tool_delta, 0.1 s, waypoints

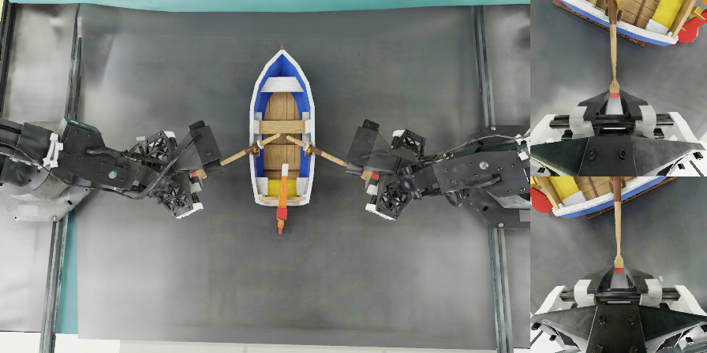R 181 767 138, -27 95 15, 37 -4 93, 19. L -159 766 141, 30 94 14, 38 1 -93, 19. Camera 816, -3 98 18, 100 3 0

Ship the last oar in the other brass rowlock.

R504493500498501508481 L501507500503500494481
